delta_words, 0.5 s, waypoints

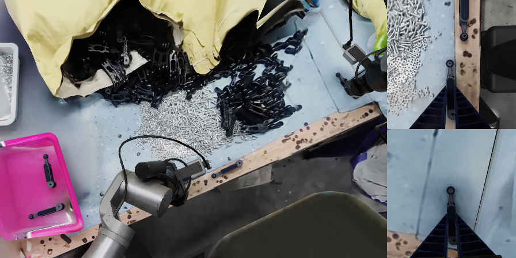R 470 1075 351, -15 97 21, 81 0 59, 14. L -32 1074 64, 34 93 16, 42 0 -91, 14. Camera 1095, 0 98 20, 100 0 0

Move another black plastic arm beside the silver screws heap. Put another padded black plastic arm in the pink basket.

R left 2 up 7 tipaway 0 close 14 L left 2 up 7 tipaway 0 close 14
